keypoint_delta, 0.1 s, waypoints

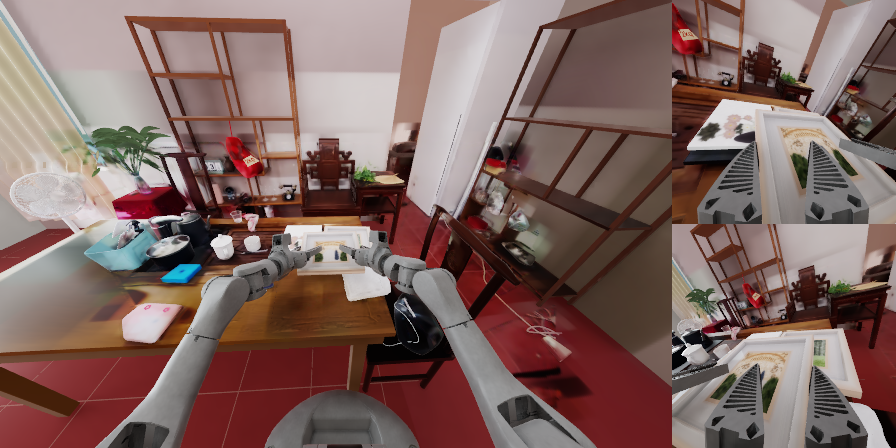R 68 524 624, -39 42 82, 92 28 29, 90. L -111 525 613, 32 42 85, 94 -28 -21, 91. Base. Camera 632, 0 55 84, 100 0 0

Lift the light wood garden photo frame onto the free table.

R492499493511501511505502498 L494500496499502497509499500 B500500500
